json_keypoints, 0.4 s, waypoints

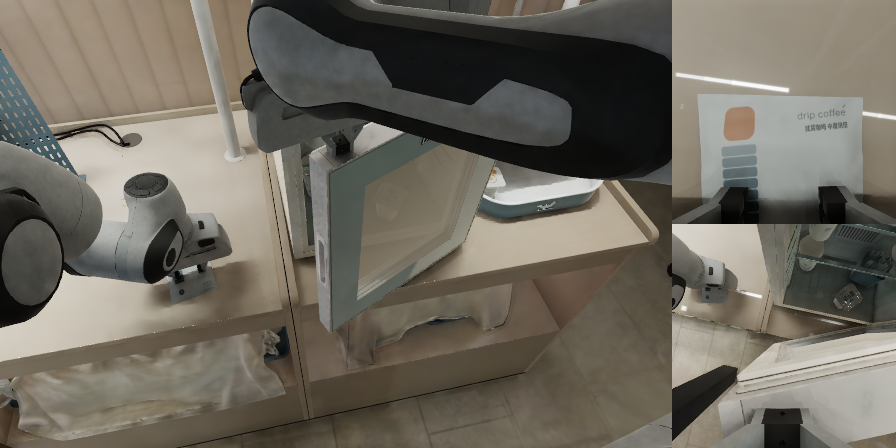R 399 -88 470, 2 -2 -100, 23 -97 2, 0. L 574 203 15, 5 1 -100, 15 -99 0, 39. Camera -3 0 833, 61 -13 -78, -20 -98 0
{"right": {"points": [396.4, -86.2, 589.7, 396.8, -78.6, 469.5, 401.3, -98.1, 469.9]}, "left": {"points": [567.7, 201.7, 134.7, 578.0, 174.1, 14.8, 569.0, 232.2, 15.0]}}

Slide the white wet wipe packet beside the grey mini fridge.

{"right": {"points": [326.1, -135.7, 579.8, 321.0, -126.4, 459.8, 330.0, -144.3, 459.7]}, "left": {"points": [490.2, 164.5, 128.9, 489.1, 135.4, 8.7, 490.2, 195.0, 9.0]}}
